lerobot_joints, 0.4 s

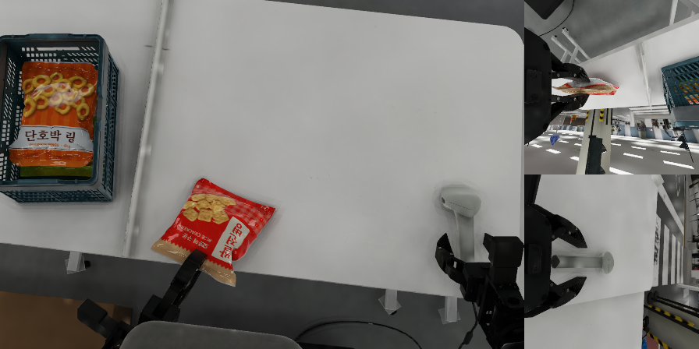R joints 21 -55 15 -95 -55 14 -8, 380 -414 32, 67 5 -74, 8 -100 0, 75. L joints 38 22 -22 -111 92 -7 1, 288 95 84, 81 -35 -46, 42 -19 89, 27. Camera 154 -35 1293, 25 2 -97, 8 -100 0
{"right_j1.pos": 20.7, "right_j2.pos": -55.0, "right_j3.pos": 14.6, "right_j4.pos": -95.4, "right_j5.pos": -55.5, "right_j6.pos": 13.5, "right_j7.pos": -8.4, "right_grip.pos": 80, "left_j1.pos": 38.3, "left_j2.pos": 21.6, "left_j3.pos": -21.9, "left_j4.pos": -110.8, "left_j5.pos": 91.8, "left_j6.pos": -6.9, "left_j7.pos": 0.7, "left_grip.pos": 29}

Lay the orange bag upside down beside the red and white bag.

{"right_j1.pos": 20.7, "right_j2.pos": -54.8, "right_j3.pos": 14.8, "right_j4.pos": -95.3, "right_j5.pos": -55.4, "right_j6.pos": 13.6, "right_j7.pos": -8.4, "right_grip.pos": 80, "left_j1.pos": 36.9, "left_j2.pos": 20.7, "left_j3.pos": -22.2, "left_j4.pos": -106.2, "left_j5.pos": 91.8, "left_j6.pos": -6.2, "left_j7.pos": -2.1, "left_grip.pos": 84}
